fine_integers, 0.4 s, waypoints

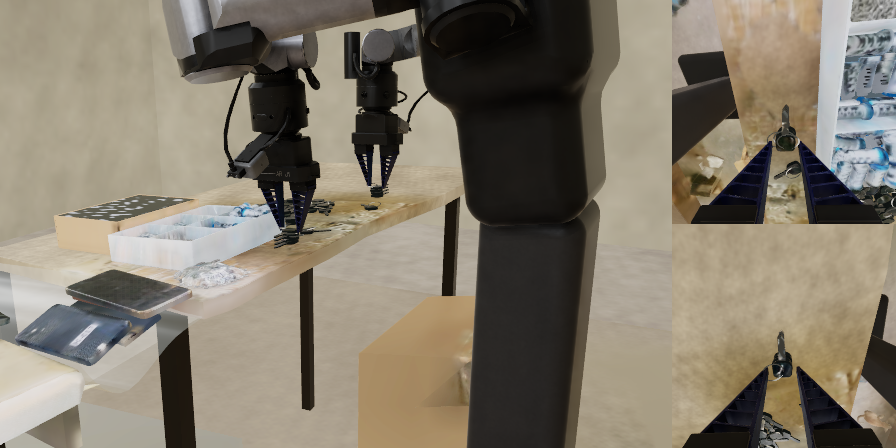R 354 -345 32, -5 0 -100, -98 17 5, 36. L 323 47 31, -5 0 -100, 100 -6 -5, 33. Camera -235 892 298, 47 -84 -25, -87 -49 0
35410,-34547,3158,19952,-23801,-504,3573,32307,4661,3073,-22647,-21283,549,3339

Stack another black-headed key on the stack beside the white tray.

35104,-33895,5876,22441,-21454,-583,3566,32387,4421,5338,-24660,-19097,631,3472
